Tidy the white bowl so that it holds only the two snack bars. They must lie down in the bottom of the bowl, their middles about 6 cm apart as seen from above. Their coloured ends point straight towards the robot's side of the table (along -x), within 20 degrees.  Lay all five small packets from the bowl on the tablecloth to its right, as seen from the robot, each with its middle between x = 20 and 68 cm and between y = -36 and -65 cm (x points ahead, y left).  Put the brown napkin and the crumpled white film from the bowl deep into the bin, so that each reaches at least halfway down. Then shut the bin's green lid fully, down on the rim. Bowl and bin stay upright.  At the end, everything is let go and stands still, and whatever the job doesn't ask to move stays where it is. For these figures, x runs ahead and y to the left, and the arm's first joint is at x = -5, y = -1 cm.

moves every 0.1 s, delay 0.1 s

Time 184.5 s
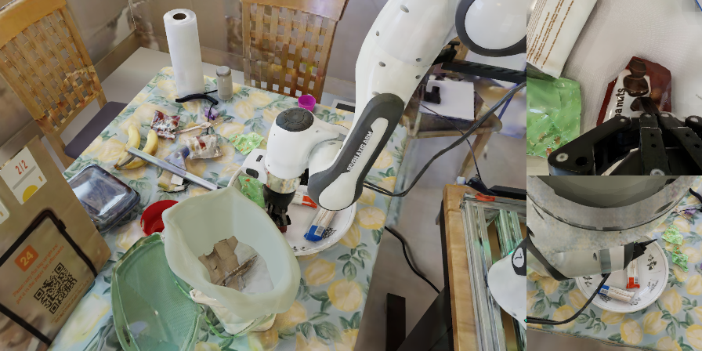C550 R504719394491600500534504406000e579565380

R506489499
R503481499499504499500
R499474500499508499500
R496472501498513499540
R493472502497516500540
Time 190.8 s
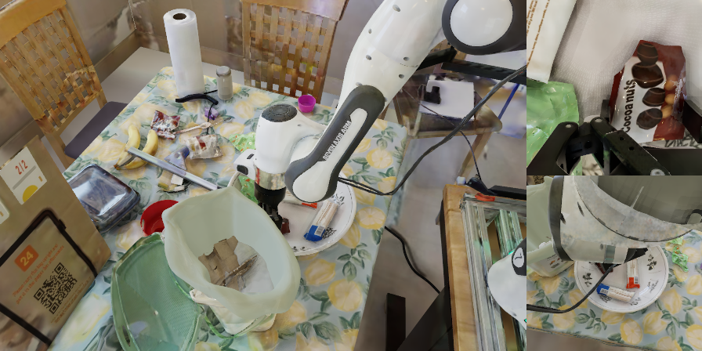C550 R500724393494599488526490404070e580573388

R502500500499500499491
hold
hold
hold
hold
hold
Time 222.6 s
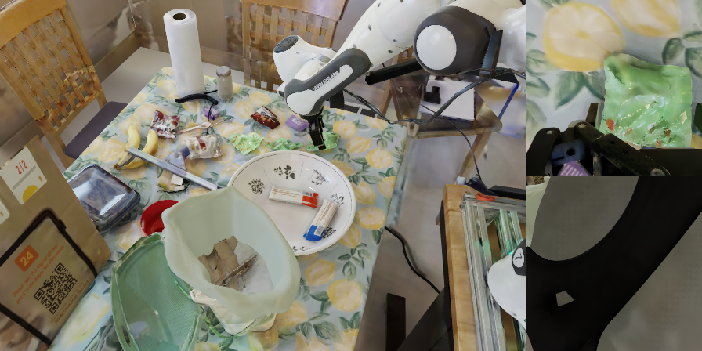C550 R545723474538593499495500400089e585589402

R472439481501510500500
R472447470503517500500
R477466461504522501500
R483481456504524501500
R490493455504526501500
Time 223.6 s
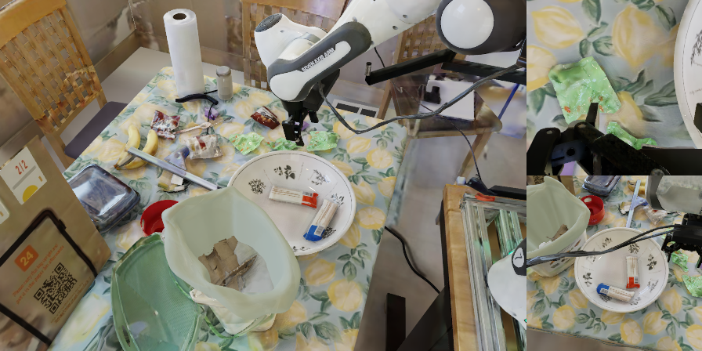C550 R532703454534594494449514415088e583572391

R499497461507527502494
R500496461507527501500
R502496461506527501500
R502497461506527501500
R504497462506527501492
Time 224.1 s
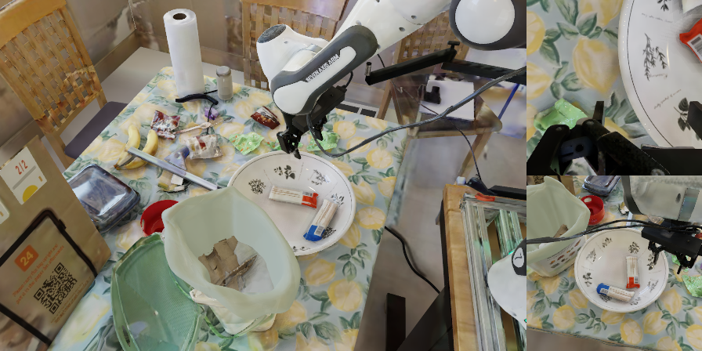C550 R531703441532595492424520438080e583565385

R504497462506526501492
R505497462506526501494
R505497462506526501500
R506497462506527501492
R506497462506527501492
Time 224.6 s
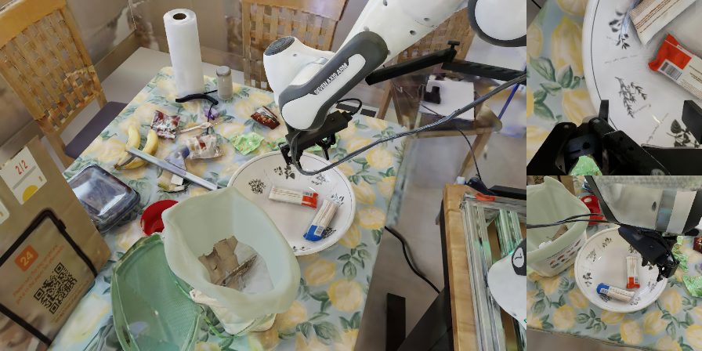C550 R533703427529595490408525469071e584559378

R506497462506527501495
R505497463506527501500
R504498464506527501495
R503500465506527501494
R501504466505527501495
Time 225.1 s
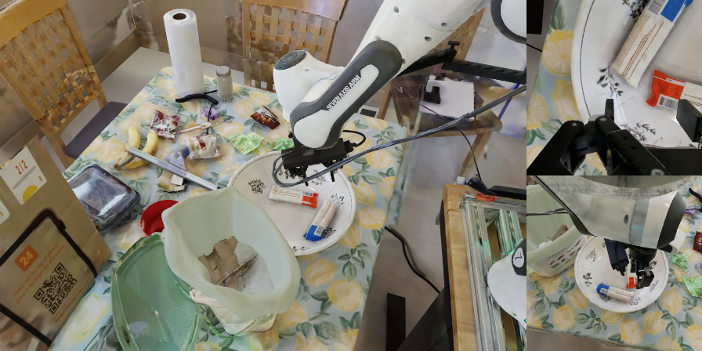C550 R536704413526596489404527503061e585554372

R500506469505525501500
R498505478503519501500
R497506483503516500500
R495507487502515500500
R494507489502514501500
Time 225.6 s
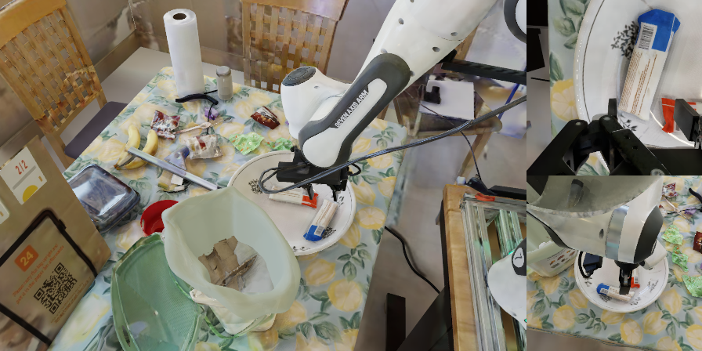C550 R538706403524596488408526530058e585552368

R493507490501512501500
R492507492501509501500
R492507494501508500500
R491508494501508500500
R491509494501508500500
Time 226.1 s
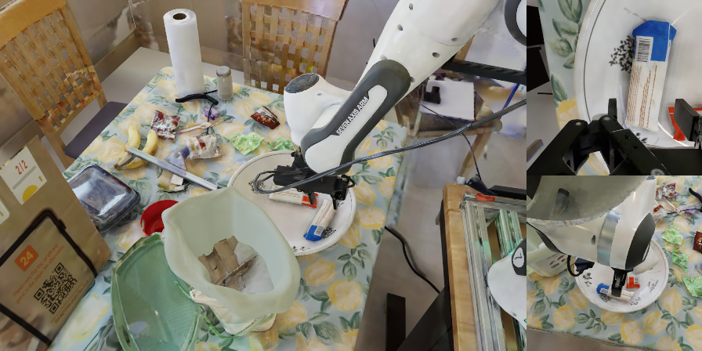C550 R538708400522597488413525543058e585552367

R491510495501507501500
R491509497500505501500
R491508499
R491507500
R491506501
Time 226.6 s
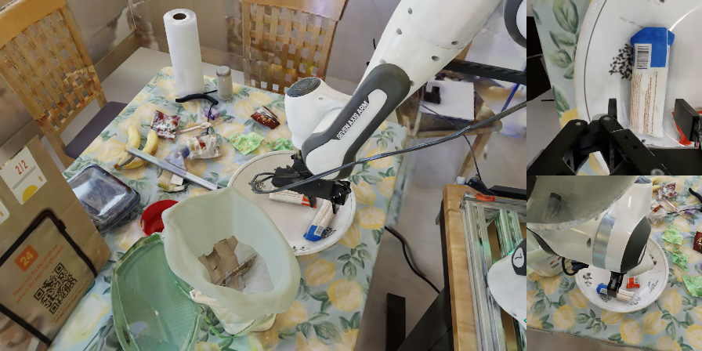C550 R538709398521597488416525548058e584552366

R491506501
R491506501
R491506501
R492505501
R494503502
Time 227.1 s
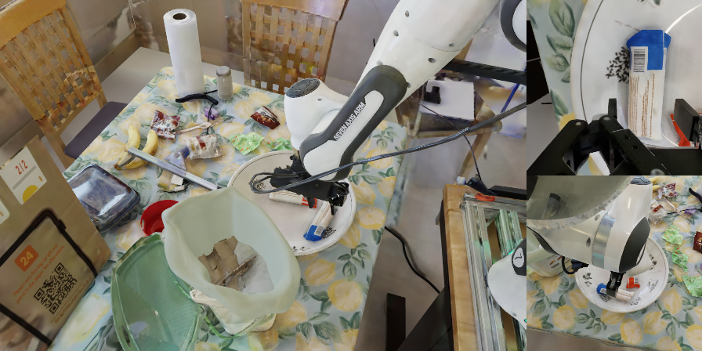C550 R537710397521597487417524550058e583553366

R497502502
hold
hold
R502498500
R502498499
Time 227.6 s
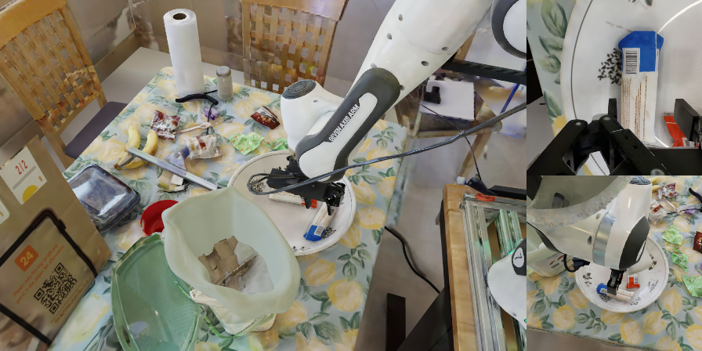C550 R535711398521597487416524549058e582554366

R502498499
R501498499
R502498499
R502498499
R502498499
R502507497500499499500
R502514495
R502519495500498499500
R502522495
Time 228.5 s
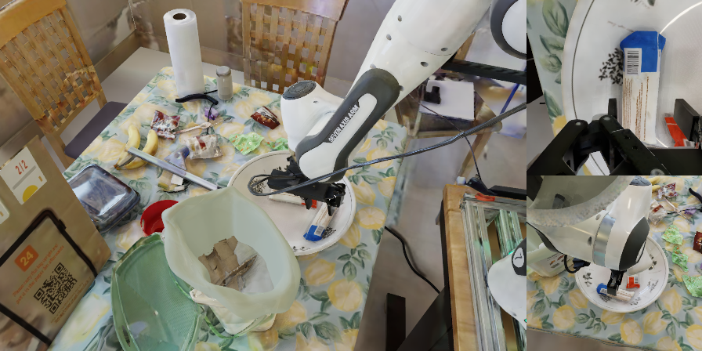C550 R536712398521597487416525548058e581555366

R501522497
R499520498
R498518499
R496513499
R496512499
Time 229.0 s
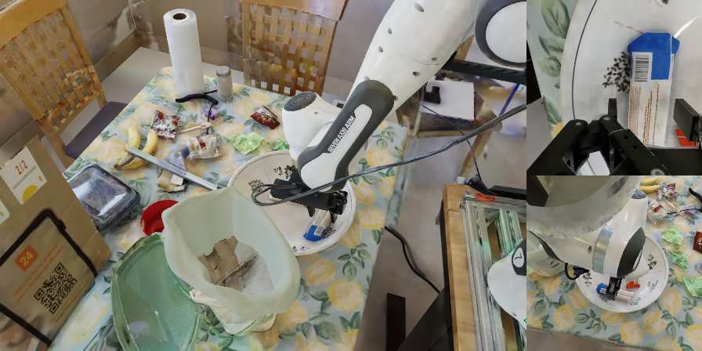C550 R538717396523596487416526548058e579558367

R496512499
R496514499
R496513499
R495511499
R494508499
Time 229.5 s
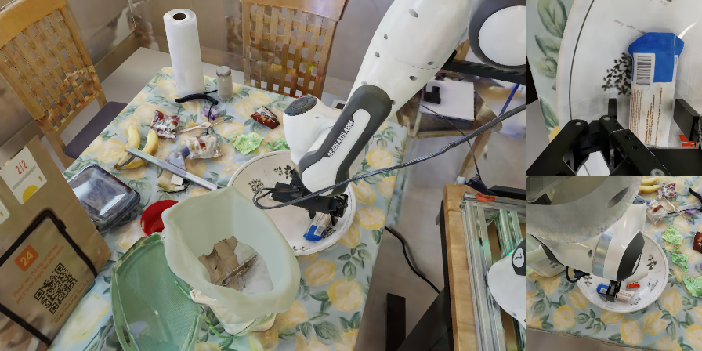C550 R539720396523596487416526548058e577559368

R494506499
R494505500
R494505499
R495505499
R496504499
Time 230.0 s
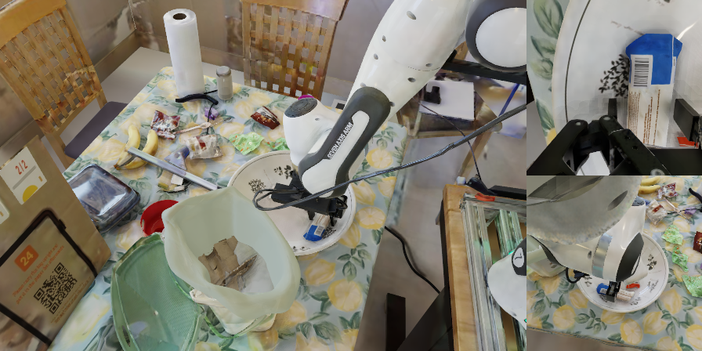C550 R538721396522597487416525547058e577560368

R498503500
hold
hold
hold
hold
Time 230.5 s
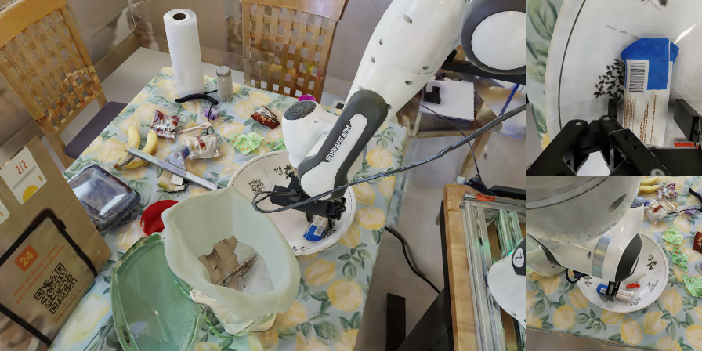C550 R537722396521597487415525547058e576561369

R501499500500500500460
R501499500500500500460
R501499500500500500460
R501499500500500500460
R501499500500500500461
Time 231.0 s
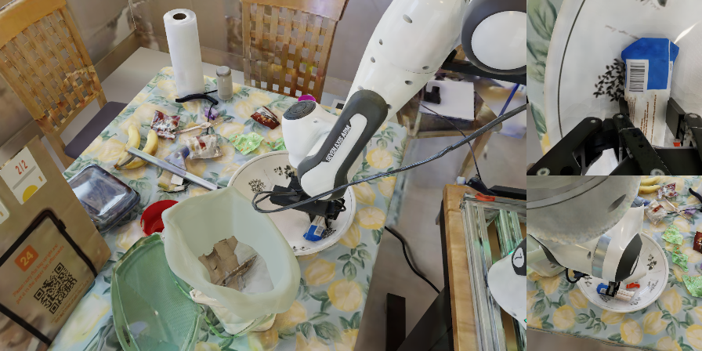C550 R537722396521597487415525547040e576561369

R501499500500500500461
R501499500500500500461
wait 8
R500495500
R499490501
R497480501
R496470500
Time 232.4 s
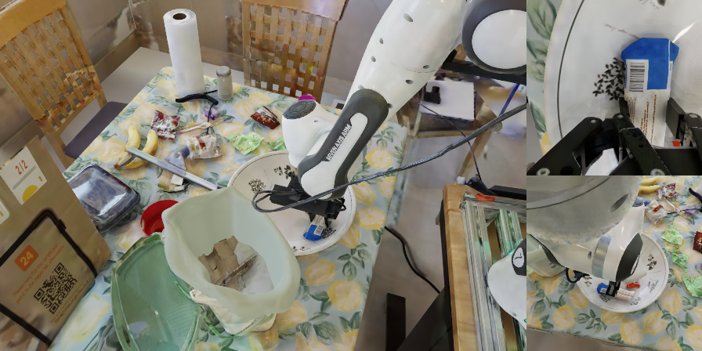C550 R537721397521597488415524547039e577560369

R498473499
R501479498
R503488497
R505494496
R505497496
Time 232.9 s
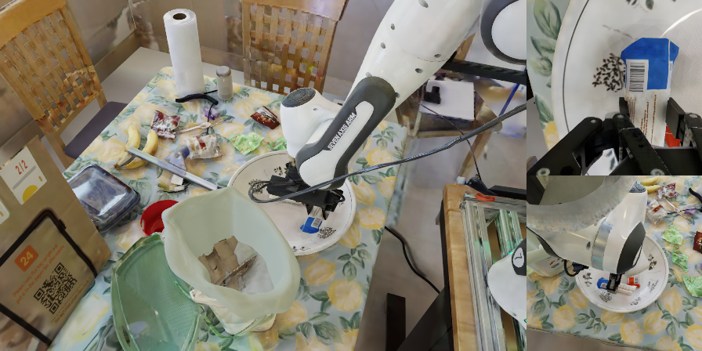C550 R535715397520597488415523547039e580556367

R504497497
R503497498
R501497499
R500497499
R500498499
